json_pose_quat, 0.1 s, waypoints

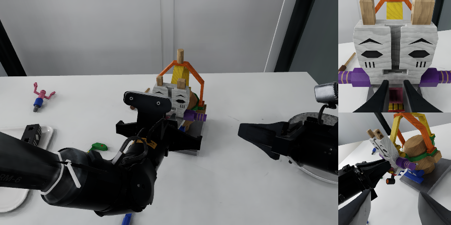R 278 -165 192, 66 69 -28, 50 -69 -52, 49. L 369 -16 140, 93 -26 -26, -28 -96 0, 15. Camera -2 -21 470, 76 1 -65, 0 -100 -1
{"right": {"position": [0.278, -0.165, 0.192], "rotation": [0.379, -0.796, -0.095, -0.462], "gripper": 0.049}, "left": {"position": [0.369, -0.016, 0.140], "rotation": [0.083, 0.787, -0.112, 0.601], "gripper": 0.015}}

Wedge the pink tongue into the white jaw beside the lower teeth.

{"right": {"position": [0.278, -0.166, 0.192], "rotation": [0.376, -0.797, -0.098, -0.462], "gripper": 0.050}, "left": {"position": [0.375, -0.017, 0.130], "rotation": [0.082, 0.792, -0.110, 0.595], "gripper": 0.000}}
